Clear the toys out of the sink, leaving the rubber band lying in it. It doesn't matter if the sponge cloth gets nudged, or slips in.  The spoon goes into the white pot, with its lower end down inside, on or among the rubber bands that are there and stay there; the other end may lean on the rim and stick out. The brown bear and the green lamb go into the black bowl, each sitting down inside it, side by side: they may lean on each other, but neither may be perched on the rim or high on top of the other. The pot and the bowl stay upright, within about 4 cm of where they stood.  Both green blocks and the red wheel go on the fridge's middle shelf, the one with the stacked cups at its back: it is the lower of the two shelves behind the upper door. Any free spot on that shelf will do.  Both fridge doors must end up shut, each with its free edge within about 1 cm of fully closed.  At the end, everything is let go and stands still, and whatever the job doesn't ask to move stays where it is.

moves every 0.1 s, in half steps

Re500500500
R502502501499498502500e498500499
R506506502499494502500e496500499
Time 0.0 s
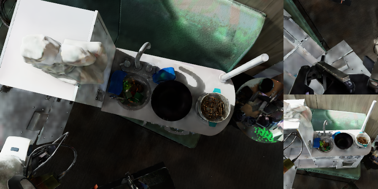C580 R419709228499600507417503444089e488612130

R509510505497490503500e494500498
R514514509496486505500e492500498
R517516512496484507500e489500496
R519520512497480510500e487500496
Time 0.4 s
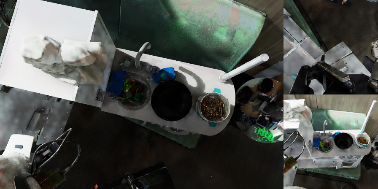C580 R421711229497600505420501440089e487612130

R520522515496478511500e485500493
R524524518498474514500e485502493
R529526522500472515500e483502495
R532528525501472515500e481502494
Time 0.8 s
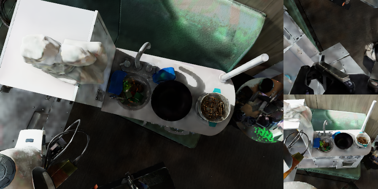C580 R425714231491600501428495431089e485612130

R536530526503470516500e478502495
R537532529505470516500e478502495
R543532530507468517500e478502497
R547532532510468516500e475502498
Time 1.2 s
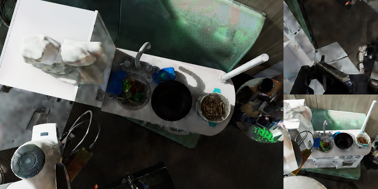C580 R431718234484599500439490421089e482612130

R550534533512468516500e475502498
R554534534516470516500e475502500
R559534533518470516500e475502500
R565534533519470514500e474502502
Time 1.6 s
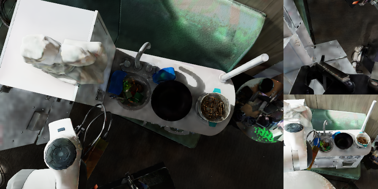C580 R439723239475597501453489413089e479613131

R569534533522472511500e473504504
R573534534522474509500e473504504
R574534530525474508500e475504507
R577532529525476506500e475504507
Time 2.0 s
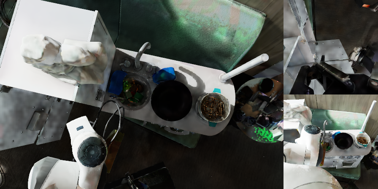C580 R449728243469595506465494407089e476613133

R580532526526476504500e477504507
R581530524527478502500e476504509
R582530520525480500500e476504509
R581528517526482498500e478504510
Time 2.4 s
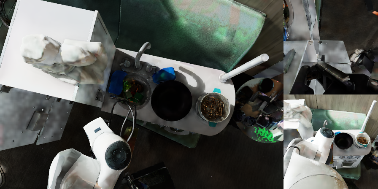C580 R460733246466593512474502404089e474613135

R578528512525484495500e479504508
R574526511523486493500e481504508
R571524508521486492500e481504507
R565520506521488492500e481504507
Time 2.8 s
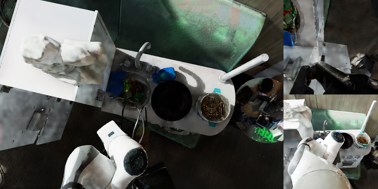C580 R471737247465592519481513403089e472614137

R560516504519490492500e484504505
R554514502517490493500e484504503
R546512500515492492500e485504501
R537508501513494492500e485504501
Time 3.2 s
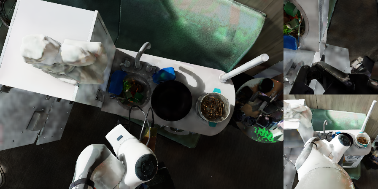C580 R477740247466591522486518403089e472614139

R529504501509496492500e486502498
R518500502506498494500e489502496
R514498502506498495500
R511498504506498495500
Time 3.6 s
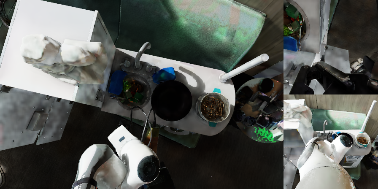C580 R480741247466591523487520403089e471614139

R511498504506500495500
R511498504506500495500
R511498504506500495500
R508498501506500495500
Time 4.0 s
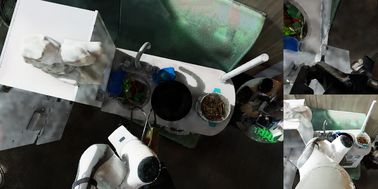C580 R480741247467591524487521403089e471614139

R506498500
R503498499
hold
hold
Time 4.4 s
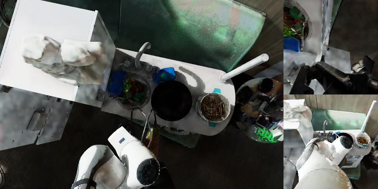C580 R481741247468591526488523404089e470614139

hold
hold
hold
hold
hold
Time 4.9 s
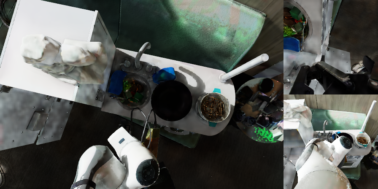C580 R481740247469591526488524404089e470614139

R499504531497500503486
R498506560495500503486
R498506565494500505488
R494510584492502506479
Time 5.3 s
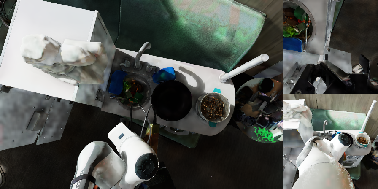C580 R481740252470592526489523403073e473614143

R494514597491502510480
R492516611491504510483
R492514592493504510493
R491516596494504513481
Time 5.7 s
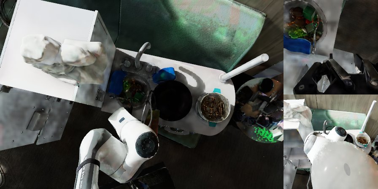C580 R481741263469592523489520403053e484614153

R492518598493504510481
R493518609493504510484
R492516590493504510494
R489532589494506511486
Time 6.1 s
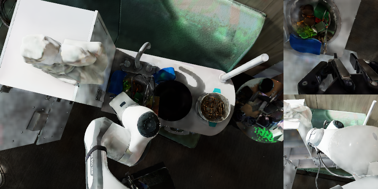C580 R481742274467592520488517402034e497617163

R485548586493506508486
R478558588493504508489
R473570573494504506500
R472580556494504505500
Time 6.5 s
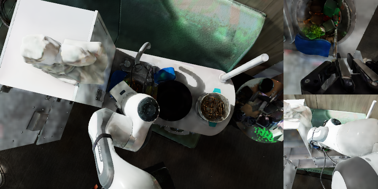C580 R478747283465592519487516402022e505623173

R475582540495504503500
R478578531
R486556523
R495538517
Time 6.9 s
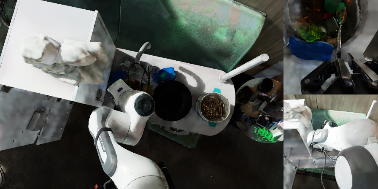C580 R475756286464591518487515402022e509628180

R501524515
R505518512
R505516510
R504518508
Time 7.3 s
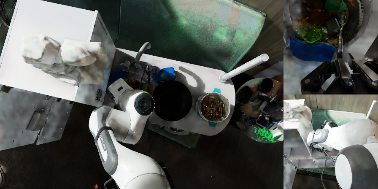C580 R475756287464591518487514402022e509628182

R502518507498502499478
R501514504498502499478
R501508504500502500481
R499502502500500500491
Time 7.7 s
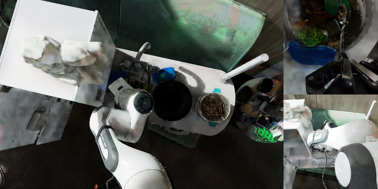C580 R475759288464592518486514402000e509630183

hold
hold
hold
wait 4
R504468495
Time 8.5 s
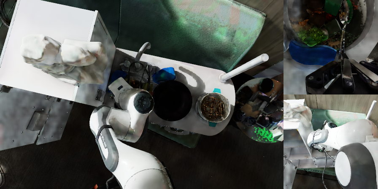C580 R475759288464592518486514402000e510630183

R507438492
R516398488501504498500
R524366483501506498500
R530348478502510494500
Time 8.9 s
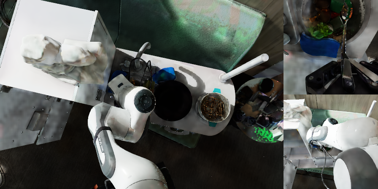C580 R477746290465592521484516403000e506625177

R534342473502512492500
R533346469502514492500
R534352467501514492500
R529376467500514494500
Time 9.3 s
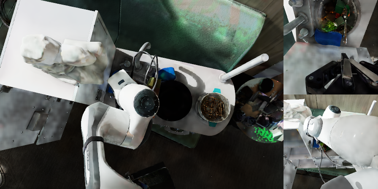C580 R481726289470592525480519404000e497618165

R524396472500512494500
R514436477499510497500
R506466481497506501500
R503488484497504503500
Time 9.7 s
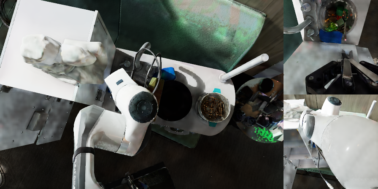C580 R484713288475593527477522405000e490615157

R502500486496502505500
R504502487496502505500
R502502488496502505500
R501502490
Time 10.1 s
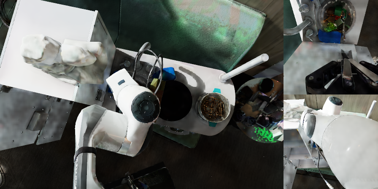C580 R484713287474593526475520405000e490614157

R501500492
R497498495
R497498495
hold
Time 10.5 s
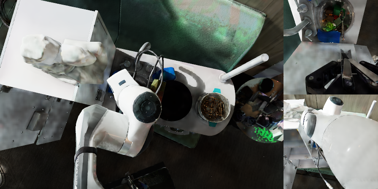C580 R484713286473593526474519405000e489614157

hold
hold
hold
hold
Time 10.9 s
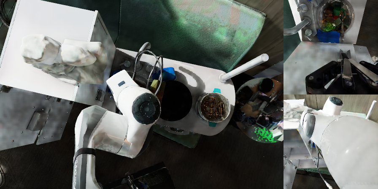C580 R484713285473593526475520405000e489614156

hold
hold
R497524503497498501514
R492548506494496505500
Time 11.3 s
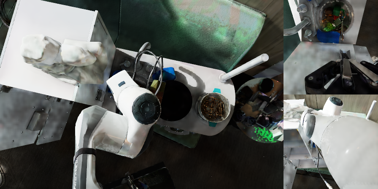C580 R484714285473593526475519405007e489614157

R489576509492494506509
R487598515489492507500
R489598522491494508500
R485602529493494508507
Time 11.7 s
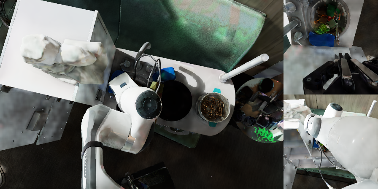C580 R483725283470593519478513403013e495616162

R480604531493494508507
R479596533494494506505
R476592536494496506500
R478584537496498505500
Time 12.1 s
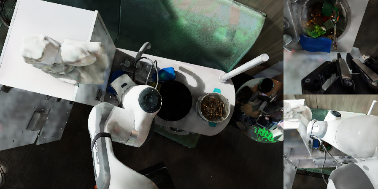C580 R480738284466593514482508402019e502620170

R478576537
R480566536497502501500
R483552532
R486544531
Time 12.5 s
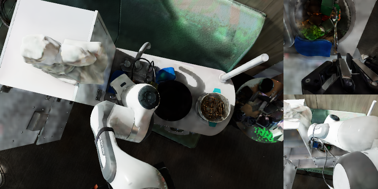C580 R478746285464593512484506402018e506624176

R488538530
R489536528
R489536528
R490536526
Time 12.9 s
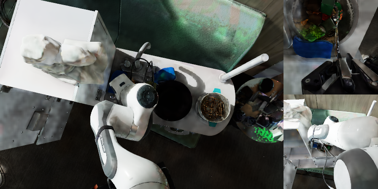C580 R477748286464592512484506402018e507626178

R488536525
R490536526
R490530524
R493524523
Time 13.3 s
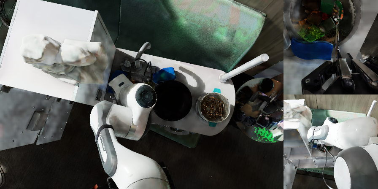C580 R476751286464592512484506402018e508627180

R495520523
R497518522
R497518522
R495518522
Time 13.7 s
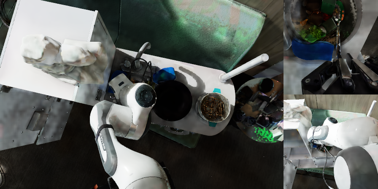C580 R476752287464593512483506402018e508627180

R495518517
R496514513
R499508508
R503502503
